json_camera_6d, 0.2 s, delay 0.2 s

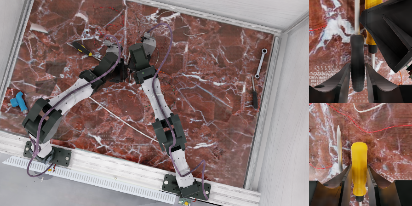R -90 -183 1401, -19 -47 86, 91 25 34, 20. L -135 -128 1386, 42 -32 85, 91 18 -39, 19. Camera 1401, 0 -9 -100
{"right": {"position": [-0.090, -0.183, 1.401], "rotation": [0.370, -0.850, -0.375, 0.909, 0.247, 0.336], "gripper": 0.020}, "left": {"position": [-0.135, -0.128, 1.386], "rotation": [0.026, -0.929, -0.370, 0.905, 0.179, -0.385], "gripper": 0.019}}

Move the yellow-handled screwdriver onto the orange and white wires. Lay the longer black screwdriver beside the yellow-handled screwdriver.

{"right": {"position": [-0.090, -0.182, 1.399], "rotation": [0.372, -0.848, -0.378, 0.907, 0.247, 0.341], "gripper": 0.000}, "left": {"position": [-0.137, -0.125, 1.391], "rotation": [0.024, -0.930, -0.366, 0.908, 0.173, -0.381], "gripper": 0.000}}
